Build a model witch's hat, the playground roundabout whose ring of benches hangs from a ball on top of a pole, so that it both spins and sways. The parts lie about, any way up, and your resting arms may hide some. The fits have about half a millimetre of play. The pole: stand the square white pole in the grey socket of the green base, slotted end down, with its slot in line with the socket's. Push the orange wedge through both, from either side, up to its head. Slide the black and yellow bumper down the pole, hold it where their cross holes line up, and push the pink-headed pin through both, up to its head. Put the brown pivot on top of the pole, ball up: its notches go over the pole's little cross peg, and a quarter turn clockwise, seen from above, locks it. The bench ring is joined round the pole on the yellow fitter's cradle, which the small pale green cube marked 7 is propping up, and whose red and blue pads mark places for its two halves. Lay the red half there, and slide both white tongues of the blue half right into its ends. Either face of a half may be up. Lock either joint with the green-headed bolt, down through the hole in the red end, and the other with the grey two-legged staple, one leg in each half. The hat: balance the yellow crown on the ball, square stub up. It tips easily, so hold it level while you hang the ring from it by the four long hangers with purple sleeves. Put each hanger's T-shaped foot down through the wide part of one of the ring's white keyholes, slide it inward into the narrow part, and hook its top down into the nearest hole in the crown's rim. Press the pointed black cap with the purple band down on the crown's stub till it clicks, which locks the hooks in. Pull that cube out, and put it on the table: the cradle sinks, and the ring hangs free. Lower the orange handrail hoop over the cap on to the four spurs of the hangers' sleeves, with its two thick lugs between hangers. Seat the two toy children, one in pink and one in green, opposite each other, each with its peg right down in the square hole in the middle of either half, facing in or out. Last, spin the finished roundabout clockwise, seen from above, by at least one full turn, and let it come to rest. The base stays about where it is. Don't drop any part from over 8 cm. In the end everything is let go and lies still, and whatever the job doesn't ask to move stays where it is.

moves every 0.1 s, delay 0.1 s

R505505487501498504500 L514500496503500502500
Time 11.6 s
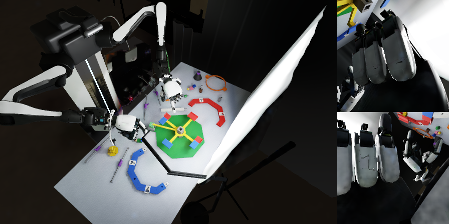C556 R456710360529590532404527510095 L501719413462580454554479418095

R510508475502495508500 L529499493506500503500
R512506463502495510500 L541495492506499504500
R513502459501496510500 L542494494506499505500
R513500462502496509500 L540495495506499505500
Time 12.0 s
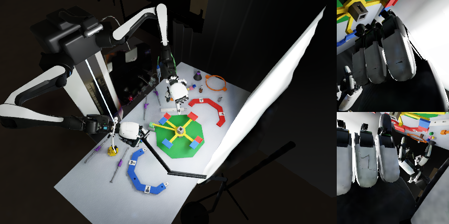C556 R457713351516592537401515506095 L510719411457582461553488416095

R511498463502494508500 L540491498506499505500
R508496463502493507500 L538487500506500505500
R506495465503494507500 L536485501505500505500
R505496476501497504500 L526490501503499502500
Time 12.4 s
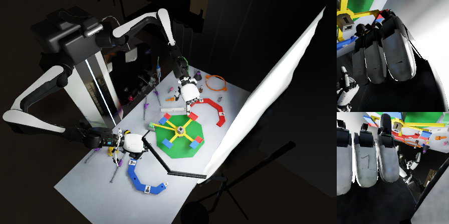C556 R458714337501591541400502499095 L523716410450581469552500415095

R505496482501497503500 L521491501503499502500
R503497485501495503500 L517491501504500502500
R503497486501495503500 L517491500503500502500
R503496486501497502500 L516492501502500501500
